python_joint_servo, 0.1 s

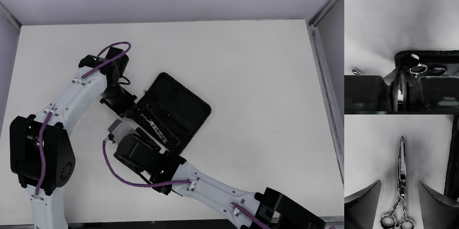R joints 59 116 74 -7 5 8, 254 110 25, 40 51 -76, 77 -63 -2, 53. L joints -18 134 107 -68 10 -64, 374 128 15, -14 -14 -98, 74 -67 -1, 2. Camera 152 0 761, 29 0 -96, -2 -100 0
right.servo_j([1.031, 2.030, 1.285, -0.125, 0.080, 0.138])
right.gripper.move(0.053)
left.servo_j([-0.307, 2.345, 1.868, -1.193, 0.180, -1.125])
left.gripper.move(0.002)

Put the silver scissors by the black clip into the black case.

right.servo_j([1.033, 2.036, 1.256, -0.119, 0.107, 0.142])
right.gripper.move(0.054)
left.gripper.move(0.000)
